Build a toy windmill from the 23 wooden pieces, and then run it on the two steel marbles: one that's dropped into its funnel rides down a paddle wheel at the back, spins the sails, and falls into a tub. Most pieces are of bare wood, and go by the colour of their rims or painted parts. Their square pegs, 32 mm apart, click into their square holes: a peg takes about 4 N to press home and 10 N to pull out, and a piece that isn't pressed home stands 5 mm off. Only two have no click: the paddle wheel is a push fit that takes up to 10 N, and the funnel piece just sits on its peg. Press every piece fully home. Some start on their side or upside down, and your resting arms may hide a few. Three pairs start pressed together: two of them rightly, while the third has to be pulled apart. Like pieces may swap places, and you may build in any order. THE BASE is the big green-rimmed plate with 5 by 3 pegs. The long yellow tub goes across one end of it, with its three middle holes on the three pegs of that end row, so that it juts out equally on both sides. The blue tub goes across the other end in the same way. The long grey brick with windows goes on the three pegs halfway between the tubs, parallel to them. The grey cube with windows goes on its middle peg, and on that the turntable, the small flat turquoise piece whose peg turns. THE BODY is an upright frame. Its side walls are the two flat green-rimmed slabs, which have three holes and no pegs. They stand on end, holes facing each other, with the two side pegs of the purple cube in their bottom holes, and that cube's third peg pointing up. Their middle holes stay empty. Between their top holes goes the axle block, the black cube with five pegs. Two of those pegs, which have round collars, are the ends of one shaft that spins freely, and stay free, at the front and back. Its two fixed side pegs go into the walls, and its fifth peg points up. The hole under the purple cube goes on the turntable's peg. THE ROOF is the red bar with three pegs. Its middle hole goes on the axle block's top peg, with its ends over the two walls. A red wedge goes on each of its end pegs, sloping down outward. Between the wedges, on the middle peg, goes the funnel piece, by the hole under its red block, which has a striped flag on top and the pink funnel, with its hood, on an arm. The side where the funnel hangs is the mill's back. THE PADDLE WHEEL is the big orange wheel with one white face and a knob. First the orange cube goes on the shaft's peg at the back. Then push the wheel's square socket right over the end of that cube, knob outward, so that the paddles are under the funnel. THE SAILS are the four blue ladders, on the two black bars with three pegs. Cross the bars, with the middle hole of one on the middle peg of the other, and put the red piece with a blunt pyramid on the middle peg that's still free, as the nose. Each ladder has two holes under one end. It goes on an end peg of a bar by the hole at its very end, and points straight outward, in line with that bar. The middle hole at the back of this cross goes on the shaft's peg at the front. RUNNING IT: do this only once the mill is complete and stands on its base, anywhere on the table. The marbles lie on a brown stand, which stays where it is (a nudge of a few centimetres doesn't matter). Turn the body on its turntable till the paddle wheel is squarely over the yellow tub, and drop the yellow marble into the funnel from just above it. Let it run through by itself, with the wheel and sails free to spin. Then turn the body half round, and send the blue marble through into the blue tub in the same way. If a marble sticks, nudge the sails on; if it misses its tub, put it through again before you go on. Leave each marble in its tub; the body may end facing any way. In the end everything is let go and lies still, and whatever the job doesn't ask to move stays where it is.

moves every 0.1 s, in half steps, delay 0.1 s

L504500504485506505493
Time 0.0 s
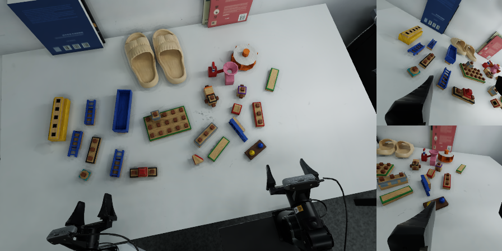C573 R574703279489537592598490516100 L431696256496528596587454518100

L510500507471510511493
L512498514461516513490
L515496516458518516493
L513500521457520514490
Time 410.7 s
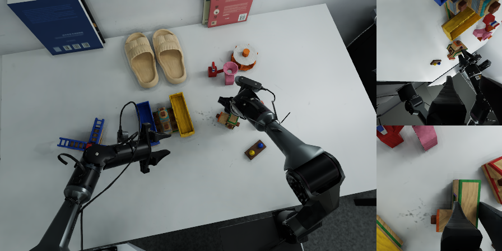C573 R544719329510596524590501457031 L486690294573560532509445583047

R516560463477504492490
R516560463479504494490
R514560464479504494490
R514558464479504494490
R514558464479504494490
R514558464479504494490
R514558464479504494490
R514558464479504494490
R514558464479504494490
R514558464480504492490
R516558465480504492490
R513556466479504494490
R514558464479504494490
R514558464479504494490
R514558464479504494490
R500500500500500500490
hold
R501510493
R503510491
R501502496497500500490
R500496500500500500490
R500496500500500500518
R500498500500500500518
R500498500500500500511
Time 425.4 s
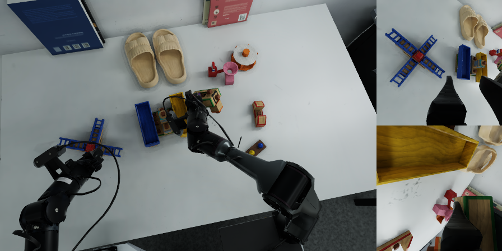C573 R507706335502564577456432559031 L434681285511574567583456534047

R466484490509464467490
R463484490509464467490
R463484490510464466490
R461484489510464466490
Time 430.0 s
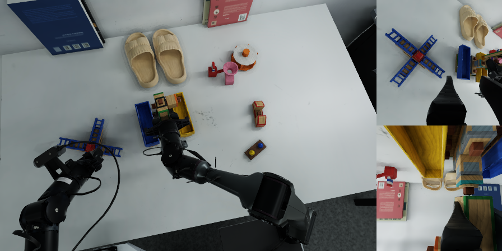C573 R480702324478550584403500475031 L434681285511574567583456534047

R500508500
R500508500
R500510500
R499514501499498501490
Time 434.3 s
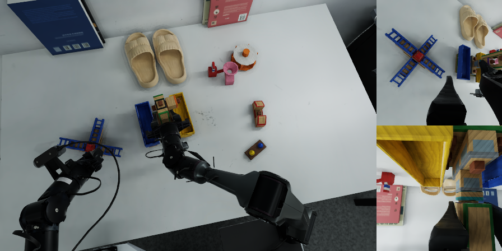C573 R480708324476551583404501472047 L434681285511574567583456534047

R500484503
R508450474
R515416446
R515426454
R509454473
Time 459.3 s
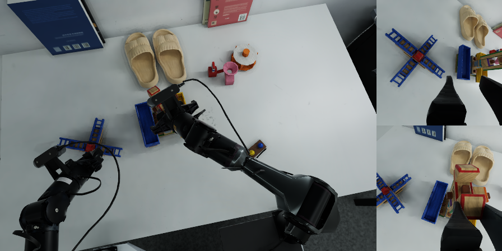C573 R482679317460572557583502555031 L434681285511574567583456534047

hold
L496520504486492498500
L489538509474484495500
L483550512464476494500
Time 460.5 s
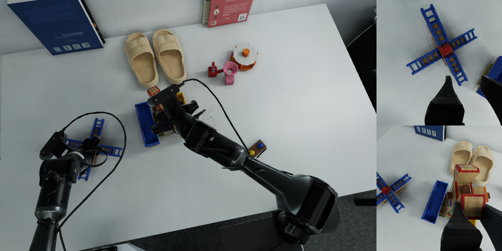C573 R482679317460572557583502555031 L425700290491593535561477576050

L467540515479462519500
L464538518484462520500
L464536518487462523500
L475522512491474516500
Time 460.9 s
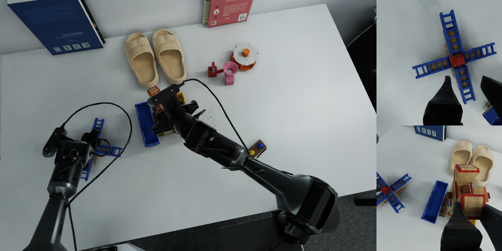C573 R482679317460572557583502555031 L419706293476594522545490589052

L478518512494476519500
L479516511494478519500
L479516513496478519500
L485512508496484513500
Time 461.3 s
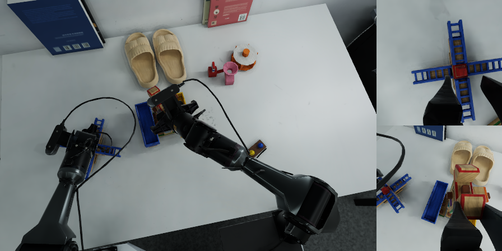C573 R482679317460572557583502555031 L415710295465592516532496595052

L488510508496488513500
L488508508496488513500
L488510508498488514500
L488508508498486514500
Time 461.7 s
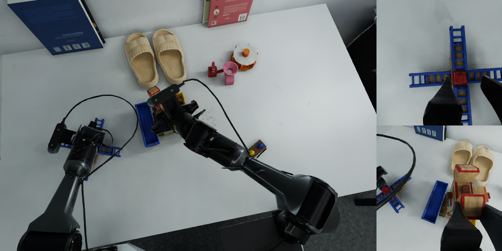C573 R482679317460572557583502555031 L413712297458590513525498597052

L488508508500486514500
L489506506499490513500
L492504503497494509500
L496502499497496506500
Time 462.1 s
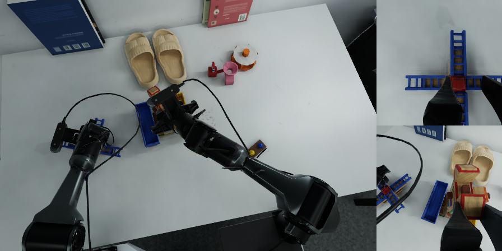C573 R482679317460572557583502555031 L412713299453587512519498598052

hold
L497500497
L497500497496500504500
hold
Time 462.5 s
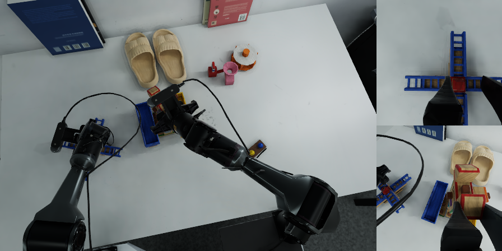C573 R482679317460572557583502555031 L411713299452587511518498598052

hold
hold
hold
L493520502
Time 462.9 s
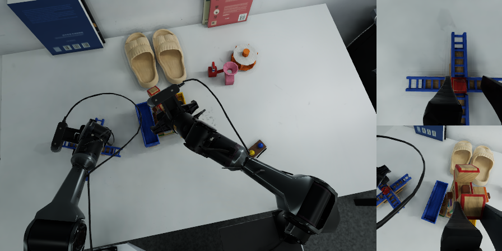C573 R482679317460572557583502555031 L411713299451586510519499598052

L485542502
L482550505
L483550503
L485542502
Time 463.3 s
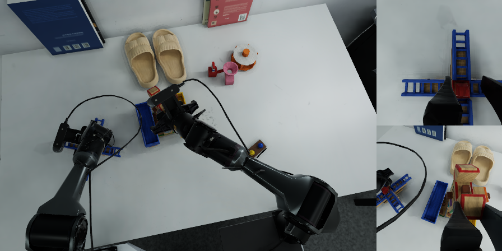C573 R482679317460572557583502555031 L410717299450586510519500598052

L486536500
L490524502
L494514500
L496508499500500500466
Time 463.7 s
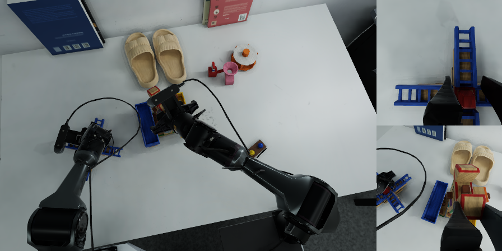C573 R482679317460572557583502555031 L408723300450586510519500598052

L497506497500500500465
L497506497500500497480
L497506497500500497487
L499506499500500497487
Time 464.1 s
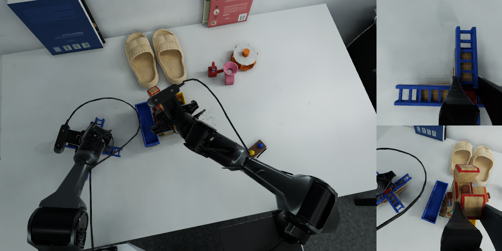C573 R482679317460572557583502555031 L408723300450586510519500598031

L497504497499500499487
L498486496
L498468496
L498452496
L501438499
L503446503
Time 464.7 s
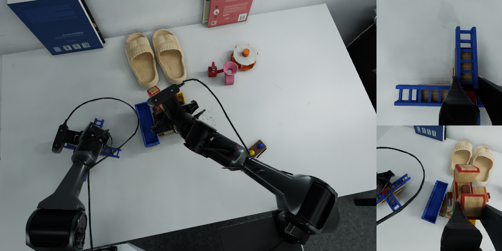C573 R482679317460572557583502555031 L407722299451587508519502598031

L503460503
L503474503
L503478503
L504478504
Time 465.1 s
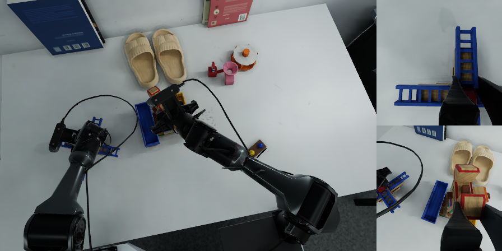C573 R482679317460572557583502555031 L407718299451587508520502598031

L504478504
L503482503
L501488501
L501494501
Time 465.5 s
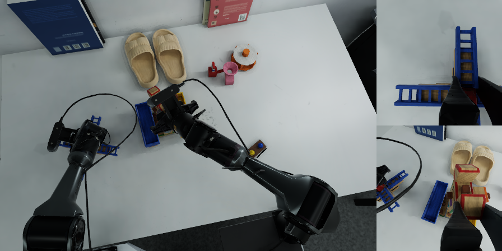C573 R482679317460572557583502555031 L407715299450586509519501598031

hold
hold
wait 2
L509480487508494488490
L518460475516488477490
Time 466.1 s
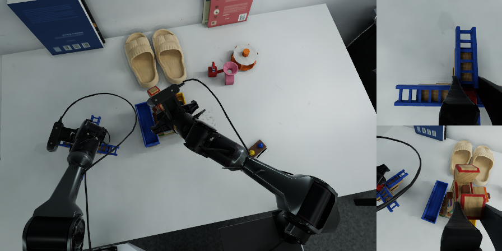C573 R482679317460572557583502555031 L408714299451587509518500598031

L528468464514482467490
L534490458508480459490
L542510460503482456490
L548518463501482455490
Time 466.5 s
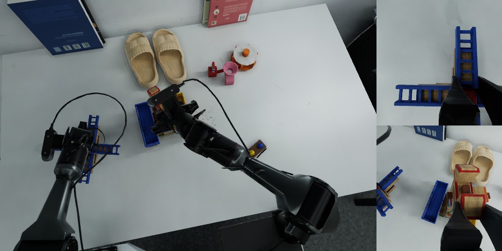C573 R482679317460572557583502555031 L412708295463592513509490599031

L551516471501482455490
L554516477503482453490
L558512485503482453490
L559510489504482452490
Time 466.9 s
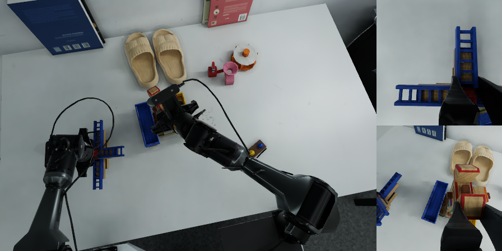C573 R482679317460572557583502555031 L421710289489599511494489599031

L559504498505482453490
L559500501507482454490
L560494509508482453490
L557490515510480454490
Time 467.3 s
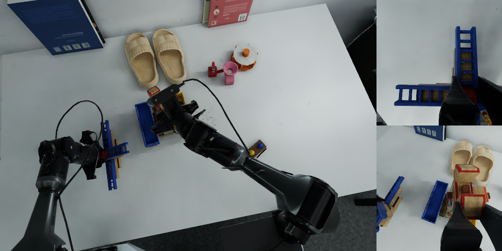C573 R482679317460572557583502555031 L430710288514598513481490598031

L554484521511480453490
L552480526513478454490
L549476532513478454490
L545474537514478456490
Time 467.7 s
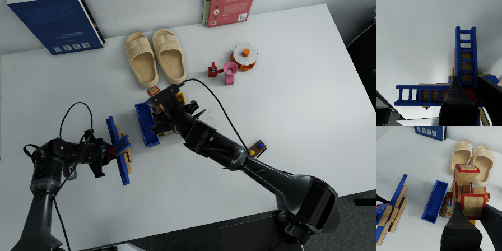C573 R482679317460572557583502555031 L440707291537591520469491595031

L541470541514476456490
L538468544514476456490
L536464550515476454490
L533464553515476454490
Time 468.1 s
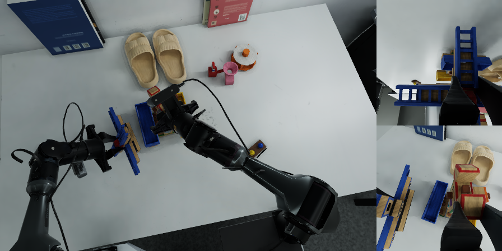C573 R482679317460572557583502555031 L446701296552580531458492591031

L537464560513478454490
L540464562513480454490
L543478551507488466490
L538488538505492477490
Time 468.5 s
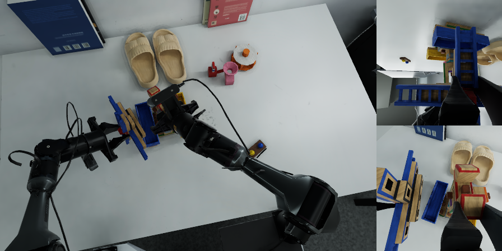C573 R482679317460572557583502555031 L453693306567560544447497584031

L535496527502496486490
L528500523501498490490
L522502520500498492490
L518502519500498492490
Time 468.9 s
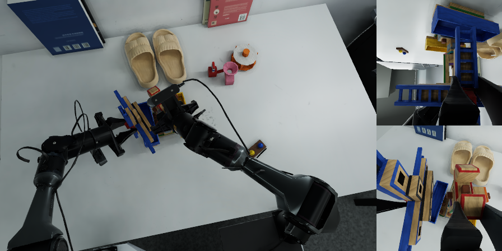C573 R482679317460572557583502555031 L459692309571554546446499584031

L516502518500498492490
L513502515500498494490
L513502515
L513504515
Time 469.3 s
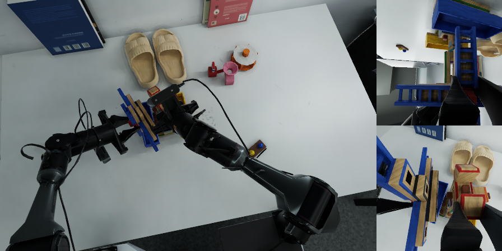C573 R482679317460572557583502555031 L461691310572552545447500585031

L509504514498496496490
L506504511498494496490
L502504510498494496490
L502506510498496496490
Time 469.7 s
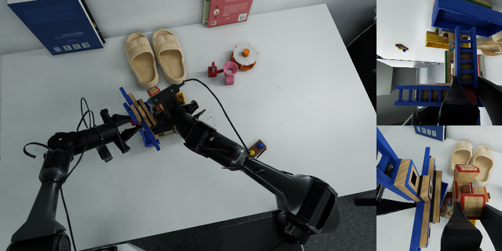C573 R482679317460572557583502555031 L462691311572552546447499585031

L502506507
L502506507
L500506506
L502504504
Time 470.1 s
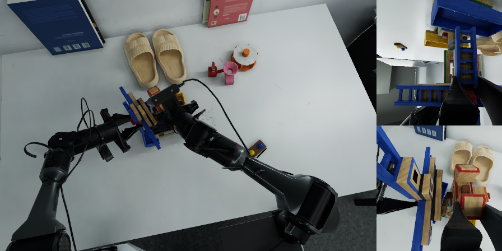C573 R482679317460572557583502555031 L463691312573551546446500584031

hold
hold
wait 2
L501508499499496501490
L504512498499494501490
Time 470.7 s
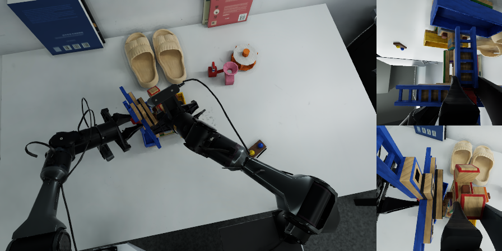C573 R482679317460572557583502555031 L463692312572551547445501584031

L504518498499492501490
L504516496501492501490
L503512497501492501490
L504504498
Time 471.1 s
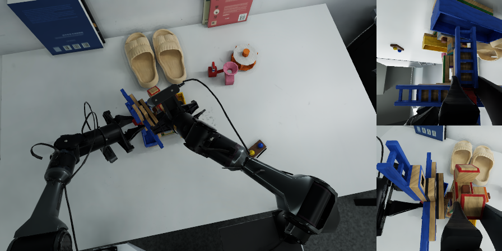C573 R482679317460572557583502555031 L463696312570552549442502581031

L504496501
L504492501
L504492498
L504492498
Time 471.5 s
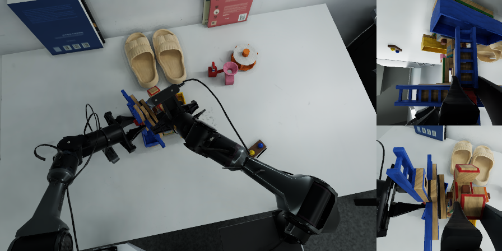C573 R482679317460572557583502555031 L464697313569552550440502580031

L501492499
L501492499
L501492499
L500492497
L499492499
L499494499
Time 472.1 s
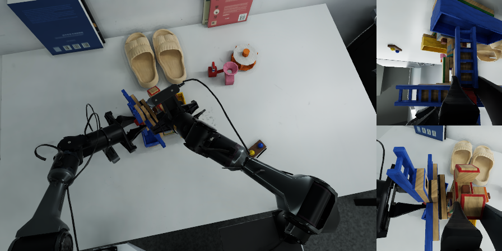C573 R482679317460572557583502555031 L464696313569552550440501580031

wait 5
L501500499
L501498499
hold
hold
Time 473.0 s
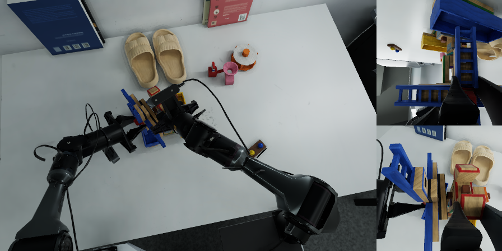C573 R482679317460572557583502555031 L464695313569552551440501580031

hold
hold
L503502497
L503502497
L503502497
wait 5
L497502503
L495502506
L495502506
L496500504
L496500504
L496502504
L496500504
L496500504
L496500504
L499500504
hold
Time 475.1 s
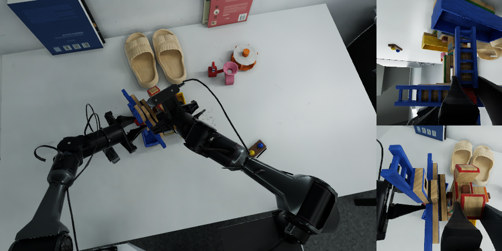C573 R482679317460572557583502555031 L465695312569552551441501580031

hold
hold
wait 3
L497502503501508501490
L495502506504514501490
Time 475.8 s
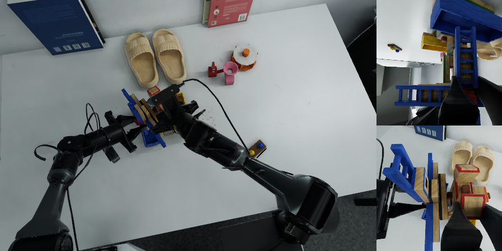C573 R482679317460572557583502555031 L465695313569552550441501581031

L497502503504512501490
L499500499501508501490
hold
L501500496
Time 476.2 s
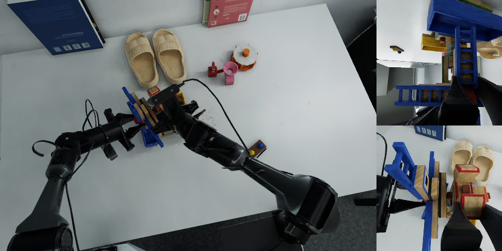C573 R482679317460572557583502555031 L464696314571551548444499583031

L501500496
hold
hold
hold
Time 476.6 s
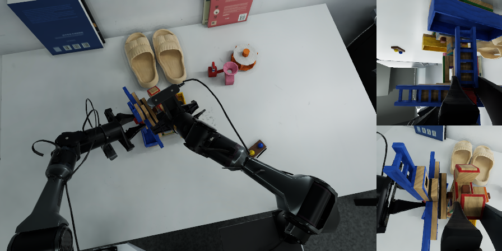C573 R482679317460572557583502555031 L464696313572551547446499584031

hold
hold
L503500497503496500490
L507498496507490501490
L506498497506492503490
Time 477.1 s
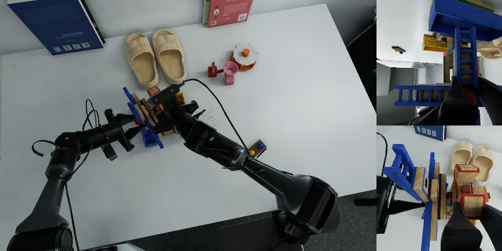C573 R482679317460572557583502555031 L464696313571552547445499584031

L503494503506494503490
L503492503504496501490
L501492501
L501492501
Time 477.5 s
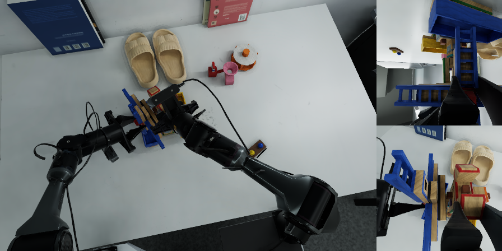C573 R482679317460572557583502555031 L464697313570552550443498582031

L503492503
L501494501
hold
hold
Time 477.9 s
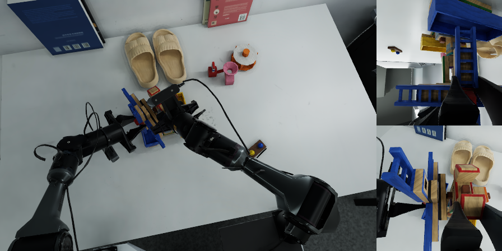C573 R482679317460572557583502555031 L464696313569551551442497582031

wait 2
L503500503
L506502503
L507500504
L506500505
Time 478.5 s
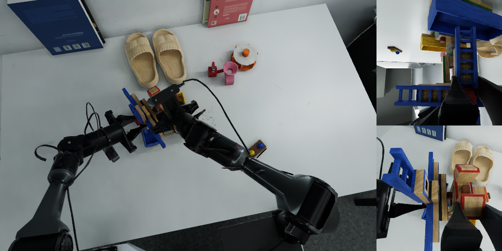C573 R482679317460572557583502555031 L465696313569551551442497582031

L504500507
L506500508
L509502511500502500490
L513502515503506500490
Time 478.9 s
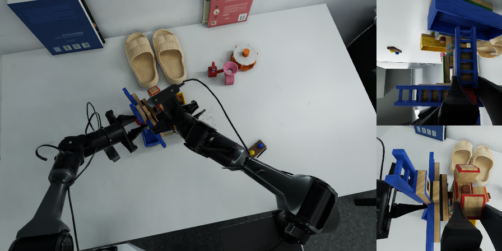C573 R482679317460572557583502555031 L465696313569551551442496581031

R487498491500498503490 L520496513503506497490
R478496482500496506490 L527492509501508496490
R472494477499494507490 L531490505500508494490
R471494478500492506490 L528490505500506494490
